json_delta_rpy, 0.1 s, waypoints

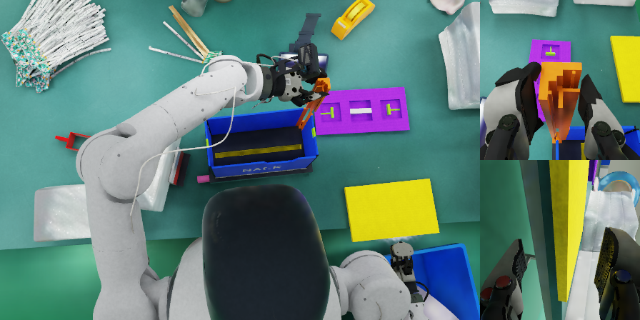R 42 -478 15, 97 3 -23, 23 1 97, 60. L 458 -201 379, 3 -94 -34, -100 -4 2, 30. Camera 147 17 1279, 16 -1 -99, -6 -100 0

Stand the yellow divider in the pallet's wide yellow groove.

{"right": {"position": {"x": 7.5, "y": -1.7, "z": -1.0}, "rotation": {"roll": 0.3, "pitch": -3.2, "yaw": 0.0}, "grip": 0.37}, "left": {"position": {"x": 0.0, "y": 0.0, "z": -3.0}, "rotation": {"roll": -0.1, "pitch": 0.0, "yaw": 0.1}, "grip": 0.09}}
